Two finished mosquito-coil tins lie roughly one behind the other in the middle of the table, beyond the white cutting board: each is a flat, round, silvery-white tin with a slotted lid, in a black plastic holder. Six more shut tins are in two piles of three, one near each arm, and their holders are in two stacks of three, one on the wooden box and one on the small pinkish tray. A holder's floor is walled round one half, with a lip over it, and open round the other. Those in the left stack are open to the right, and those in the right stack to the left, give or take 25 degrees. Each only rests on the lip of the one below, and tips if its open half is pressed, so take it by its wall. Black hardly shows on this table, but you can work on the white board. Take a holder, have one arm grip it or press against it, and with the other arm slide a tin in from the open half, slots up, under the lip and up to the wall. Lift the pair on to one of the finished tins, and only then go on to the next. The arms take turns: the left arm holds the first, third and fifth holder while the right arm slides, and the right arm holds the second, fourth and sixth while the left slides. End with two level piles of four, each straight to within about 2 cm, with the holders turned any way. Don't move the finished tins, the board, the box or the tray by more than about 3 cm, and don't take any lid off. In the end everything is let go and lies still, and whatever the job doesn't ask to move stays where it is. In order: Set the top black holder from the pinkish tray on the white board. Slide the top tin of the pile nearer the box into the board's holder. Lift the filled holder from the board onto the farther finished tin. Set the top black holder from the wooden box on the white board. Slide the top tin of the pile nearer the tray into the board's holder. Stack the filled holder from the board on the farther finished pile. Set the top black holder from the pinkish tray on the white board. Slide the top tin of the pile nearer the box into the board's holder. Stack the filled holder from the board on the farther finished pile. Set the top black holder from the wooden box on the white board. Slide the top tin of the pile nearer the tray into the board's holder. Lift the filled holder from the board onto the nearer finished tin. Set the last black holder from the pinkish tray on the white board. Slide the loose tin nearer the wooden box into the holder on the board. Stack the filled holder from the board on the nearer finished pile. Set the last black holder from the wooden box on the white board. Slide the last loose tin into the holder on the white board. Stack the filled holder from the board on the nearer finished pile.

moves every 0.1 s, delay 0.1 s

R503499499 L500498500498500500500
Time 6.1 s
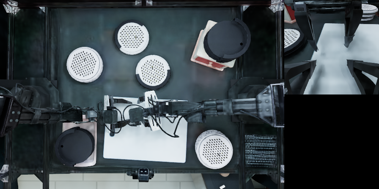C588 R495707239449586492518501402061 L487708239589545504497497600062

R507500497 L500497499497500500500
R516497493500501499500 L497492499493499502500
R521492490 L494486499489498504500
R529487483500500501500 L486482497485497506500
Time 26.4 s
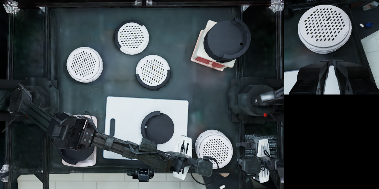C588 R594700198460591501500501400052 L548700198556582490518500598005

hold
L499502500
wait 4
R500509499 L500510501
R499518499 L499521500
R498519500 L500521500
R497515501 L500517500
R490508502 L500513501
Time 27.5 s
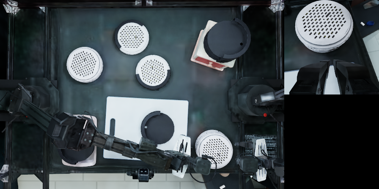C588 R594705197460592500500501400052 L548704198557582490519499598005

R484504503 L499510500
R479502503 L499510500
R479502503 L500510501
R481502503 L500510500
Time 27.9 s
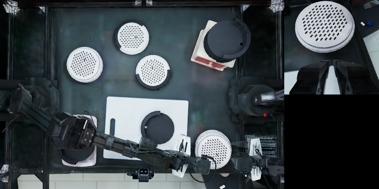C588 R590706197460592500500500400052 L548704198557581489519499598005

R485501502 L500509500
R488500502 L503507501
R490499501 L505504502
R489498501 L509498504
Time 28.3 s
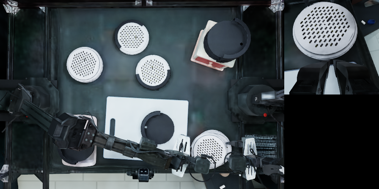C588 R586706197460592501500501400052 L548706198556582490519500598005

R488498501 L510495505
R487498502 L511494508
R485497502500503501500 L512492510
R486496503500503502500 L512492511
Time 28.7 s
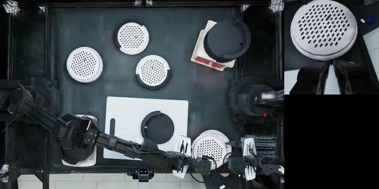C588 R586706197461592500503501400052 L548707197554584489519500598005

R486496503500504502500 L512492512500499497500
R486497503500504502500 L512492512500498497500
R485496503500504502500 L512492512500498496500
R485496503500504502500 L512493512500499496500
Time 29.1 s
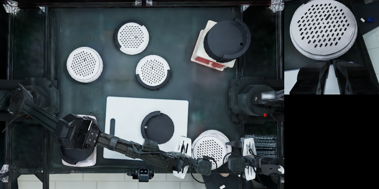C588 R586706197461592500503501400052 L548707196553584489519500598005

R486496503500504502500 L512491513500499495500
R485496502500504502500 L512492513500499496500
R485496503500504502500 L512493513500499496500
R485496503500504502500 L512491513500499496500
R485496503500504502500 L512491512500499496500
R481491505500504502500 L509484515500499496500
R477486506500504503500 L506477518500499496500
